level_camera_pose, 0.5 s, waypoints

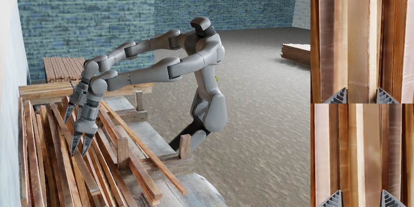R -467 729 1679, -36 91 -20, -86 -41 -32, 50. L -357 737 1343, -30 94 -17, 87 35 35, 37. Base. Camera 908, 0 34 94, 100 0 0
R383682670464591480414459468050 L411684586470594483587535535037 B500500500

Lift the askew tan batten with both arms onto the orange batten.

R377690667464591479415459468051 L411684586470594483587535535000
